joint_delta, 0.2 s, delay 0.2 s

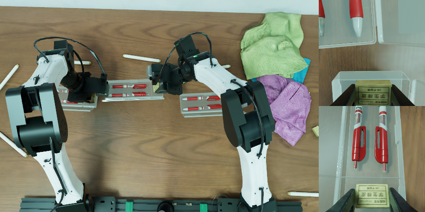R joints 23 134 95 -35 -37 -66, 413 33 30, -3 64 -76, 100 7 2, 33. L joints 8 124 84 -56 16 103, 372 268 23, -5 -26 -96, -100 4 4, 33. Camera 37 40 930, 32 -2 -95, 1 -100 2

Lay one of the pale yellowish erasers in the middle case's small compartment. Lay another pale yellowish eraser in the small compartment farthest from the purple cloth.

R499502498506496502467 L500499503501493503467
